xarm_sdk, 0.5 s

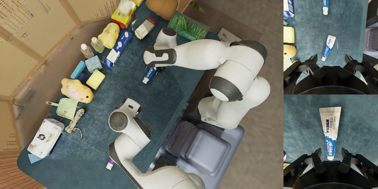R 429 -264 61, 1 38 -92, -100 0 -1, 62. L 395 54 228, 1 -11 -99, -100 1 -1, 85. Camera 315 61 1283, 7 -13 -99, -86 -51 0
right.set_servo_cartesian([429.2, -264.0, 61.3, -179.2, 22.5, -89.8])
right.set_gripper_position(621)
left.set_servo_cartesian([394.6, 54.4, 228.1, -179.4, -6.1, -90.4])
left.set_gripper_position(849)

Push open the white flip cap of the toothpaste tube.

right.set_servo_cartesian([432.5, -254.8, 29.0, -179.9, 21.8, -89.6])
right.set_gripper_position(622)
